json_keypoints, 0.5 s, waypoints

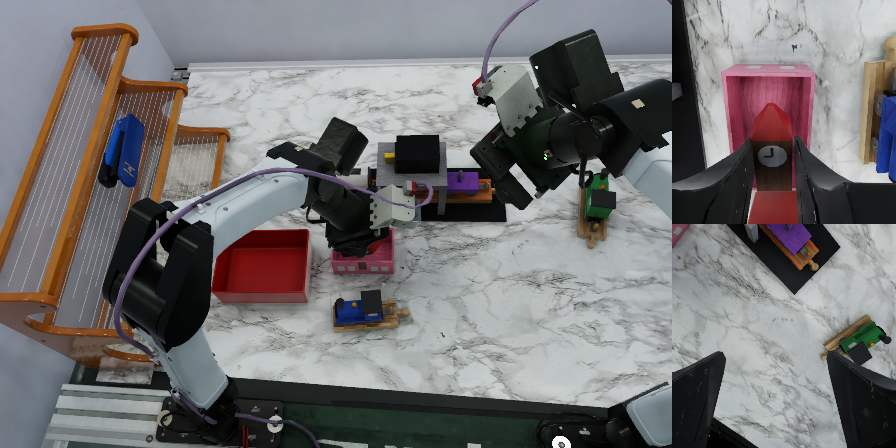R 314 -147 228, 44 32 -84, 72 -69 12, 83. L 292 88 60, 1 -49 -87, -100 -4 1, 28. Camera -128 5 865, 49 14 -86, 8 -99 -12
{"right": {"points": [260.3, -186.0, 328.4, 276.3, -111.7, 222.1, 350.7, -182.5, 234.1]}, "left": {"points": [291.1, 146.5, 164.7, 268.5, 87.3, 60.0, 316.2, 89.0, 59.7]}}

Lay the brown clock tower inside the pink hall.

{"right": {"points": [260.1, -185.6, 328.0, 276.2, -111.3, 221.6, 350.4, -183.2, 233.5]}, "left": {"points": [295.9, 147.0, 138.6, 287.1, 87.1, 34.5, 307.0, 87.5, 34.5]}}
